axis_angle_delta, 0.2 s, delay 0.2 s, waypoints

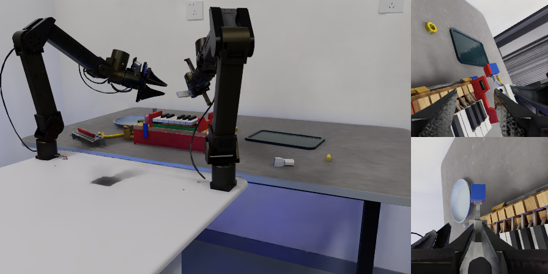R 316 -60 199, 61 61 -50, -15 -53 -84, 7. L 338 71 196, 45 -84 -30, -35 -48 81, 39. Camera -817 -631 371, 88 40 -26, 41 -91 -1

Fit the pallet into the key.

right position: -0.5 -1.8 -0.7; rotation: -1.00 0.03 0.02 21.2; gripper: 0.0
left position: -1.2 -0.2 -1.1; rotation: 0.68 -0.52 -0.52 27.0; gripper: 4.0
